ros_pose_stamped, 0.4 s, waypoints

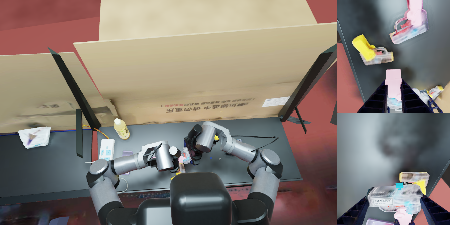R 318 -63 121, -3 15 -99, -97 -25 -1, 83. L 285 2 120, 6 -19 -98, 100 8 5, 22. Camera 66 51 1367, 37 -2 -93, -6 -100 0
right_pose: {position: {x: 0.3176, y: -0.0634, z: 0.1207}, orientation: {x: -0.788, y: 0.611, z: 0.060, w: 0.051}}
right_gripper: {position: 0.0825}
left_pose: {position: {x: 0.2848, y: 0.0017, z: 0.1205}, orientation: {x: 0.678, y: 0.728, z: -0.047, w: 0.088}}
left_gripper: {position: 0.0220}

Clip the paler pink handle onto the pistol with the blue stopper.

right_pose: {position: {x: 0.3501, y: -0.0755, z: 0.0708}, orientation: {x: -0.785, y: 0.615, z: 0.064, w: 0.048}}
right_gripper: {position: 0.0423}
left_pose: {position: {x: 0.3173, y: -0.0103, z: 0.0710}, orientation: {x: 0.677, y: 0.728, z: -0.050, w: 0.090}}
left_gripper: {position: 0.0000}
